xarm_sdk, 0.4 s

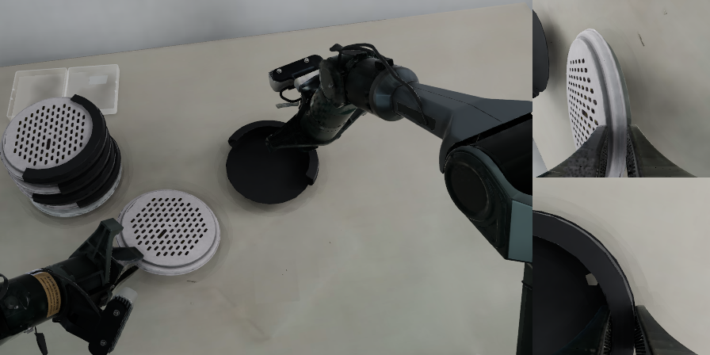R 451 -167 47, 28 12 -95, 30 -95 -3, 17. L 278 114 74, 48 -55 -69, -43 53 -73, 15. Camera 7 -28 709, 50 -8 -86, -16 -99 0
right.set_servo_cartesian([451.1, -166.6, 46.8, -178.1, -17.4, 17.1])
right.set_gripper_position(148)
left.set_servo_cartesian([278.0, 113.8, 73.7, -133.4, 0.9, -139.9])
left.set_gripper_position(124)

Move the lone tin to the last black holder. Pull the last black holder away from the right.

right.set_servo_cartesian([444.8, -140.8, 37.1, -178.0, -17.5, 16.8])
right.set_gripper_position(0)
left.set_servo_cartesian([268.1, 115.2, 76.7, -130.7, 0.4, -140.9])
left.set_gripper_position(0)
